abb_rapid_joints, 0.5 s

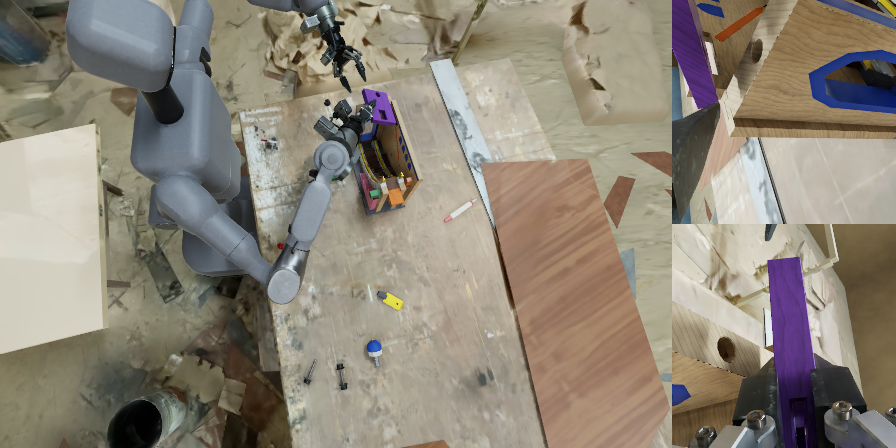R joints 4 49 -24 110 0 -17 -39, 548 97 284, 50 80 -33, 46 8 89, 16. L joints -41 -10 70 -103 -21 -31 38, 515 206 235, 44 -77 -47, -49 23 -84, 87. Camera 379 -507 1088, 3 26 -96, 100 -8 1
T_ROB_R: MoveAbsJ [3.7,49.4,-24.3,110.2,0.1,-16.5,-38.9], vmax, fine, tool0;
T_ROB_R: g_MoveTo 16.0;
T_ROB_L: MoveAbsJ [-41.4,-9.8,70.3,-102.8,-20.7,-31.4,38.3], vmax, fine, tool0;
T_ROB_L: g_MoveTo 87.0;

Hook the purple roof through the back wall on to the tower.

T_ROB_R: MoveAbsJ [-6.8,45.2,-28.6,114.9,-16.8,-8.7,-19.2], vmax, fine, tool0;
T_ROB_R: g_MoveTo 0.0;
T_ROB_L: g_MoveTo 87.1;
